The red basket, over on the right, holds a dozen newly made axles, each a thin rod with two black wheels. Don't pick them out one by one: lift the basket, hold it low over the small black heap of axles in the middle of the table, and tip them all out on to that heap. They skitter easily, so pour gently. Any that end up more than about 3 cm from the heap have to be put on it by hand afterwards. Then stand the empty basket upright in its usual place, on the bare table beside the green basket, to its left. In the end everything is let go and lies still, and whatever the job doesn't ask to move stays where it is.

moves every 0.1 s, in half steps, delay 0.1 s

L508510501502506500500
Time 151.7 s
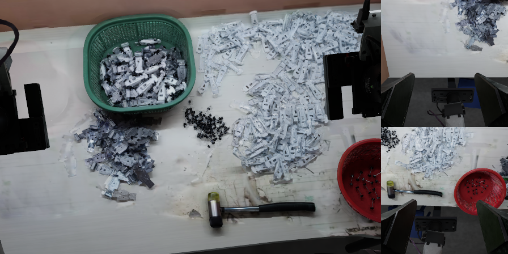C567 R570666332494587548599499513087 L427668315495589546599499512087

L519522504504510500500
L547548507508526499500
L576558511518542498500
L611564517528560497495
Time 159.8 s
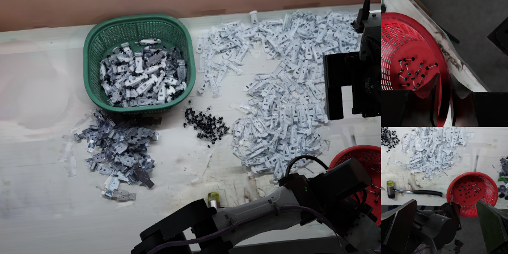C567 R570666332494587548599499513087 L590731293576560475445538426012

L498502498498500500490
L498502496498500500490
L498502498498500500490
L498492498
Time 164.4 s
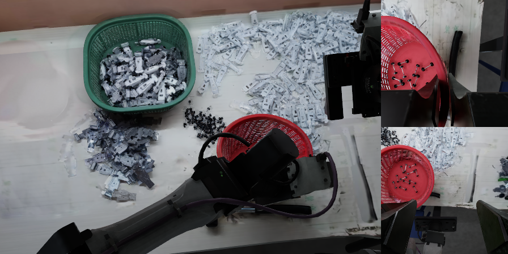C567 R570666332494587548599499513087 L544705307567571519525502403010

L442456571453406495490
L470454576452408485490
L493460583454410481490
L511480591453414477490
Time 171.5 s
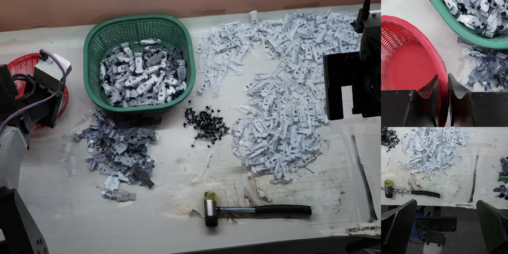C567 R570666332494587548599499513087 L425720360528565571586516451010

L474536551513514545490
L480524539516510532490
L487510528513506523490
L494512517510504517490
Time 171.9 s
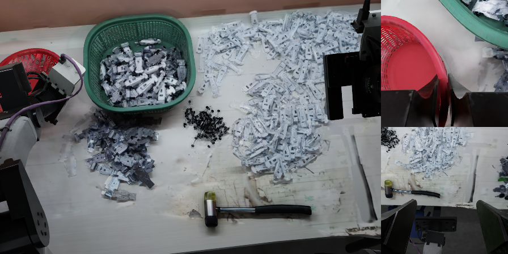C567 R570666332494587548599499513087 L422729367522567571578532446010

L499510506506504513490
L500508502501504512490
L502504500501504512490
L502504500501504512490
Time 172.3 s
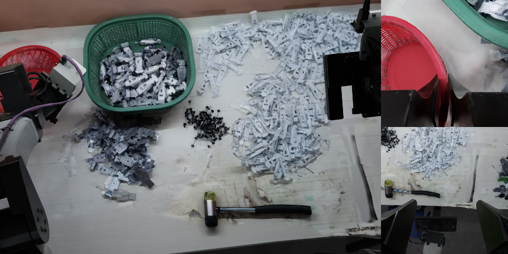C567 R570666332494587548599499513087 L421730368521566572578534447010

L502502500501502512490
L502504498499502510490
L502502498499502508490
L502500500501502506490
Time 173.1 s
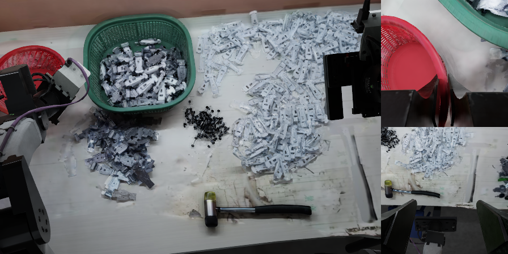C567 R570666332494587548599499513087 L421732367519567572575537445010

L500494502502500500535
L500494500502500500535
L500496500500500500528
hold
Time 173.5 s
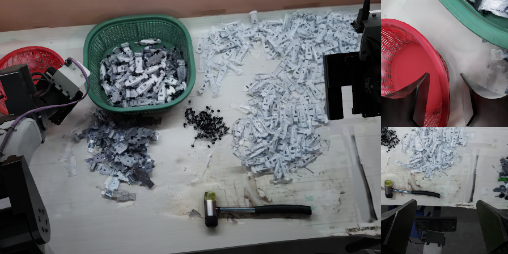C567 R570666332494587548599499513087 L421731368519566573575538446044

L502498498
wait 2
L501488488
L500476480
L499448458498500498507
L499422436498500498507
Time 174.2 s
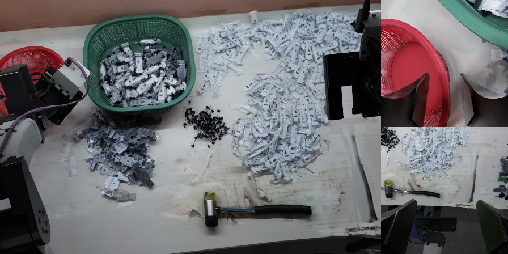C567 R570666332494587548599499513087 L421730367519566573575539446045

L497406422498500498523
L496406414496500496519
L495438422491500495529
L500470434489502493518
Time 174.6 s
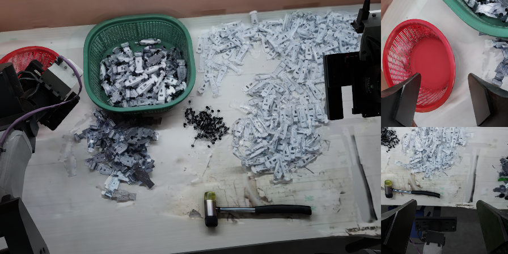C567 R570666332494587548599499513087 L421710358516563576574544448075

L504502451487502491511
L506514465487502491500
L505514473489502491500
L504508479493502493500
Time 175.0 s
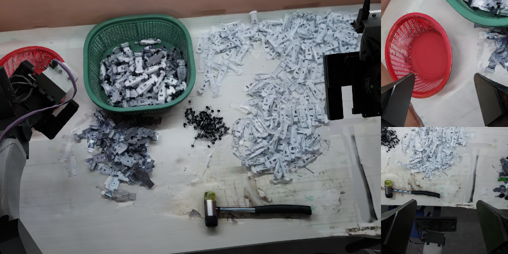C567 R570666332494587548599499513087 L421710354517565574574541447086

L502506484495502494500
L500504486495500494500
L500502486497500494500
L501502490
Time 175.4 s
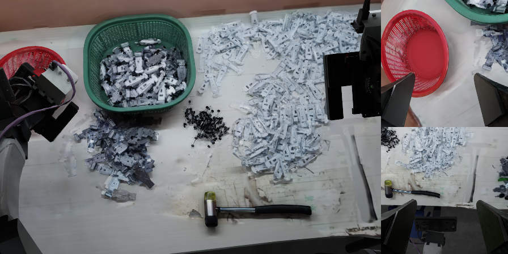C567 R570666332494587548599499513087 L421710353518566572574539446086

L501500494
hold
hold
hold
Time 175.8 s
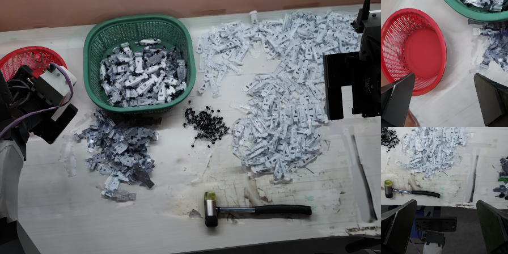C567 R570666332494587548599499513087 L421710352520566572575538445086

hold
hold
hold
hold
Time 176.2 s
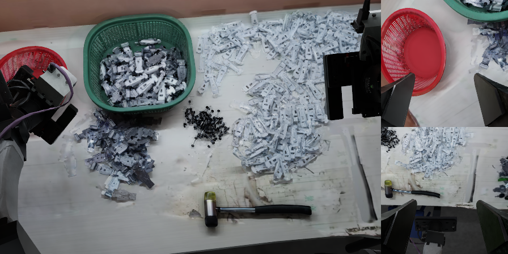C567 R570666332494587548599499513087 L421710352520566572575537445086

hold
hold
hold
hold
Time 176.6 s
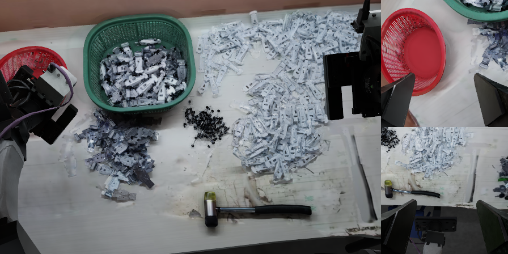C567 R570666332494587548599499513087 L421710352520566572575537445086

hold
hold
hold
hold
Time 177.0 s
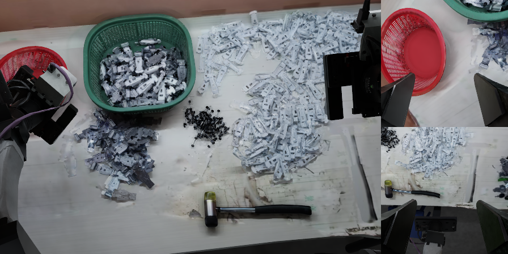C567 R570666332494587548599499513087 L421710352520566572575537445086

done
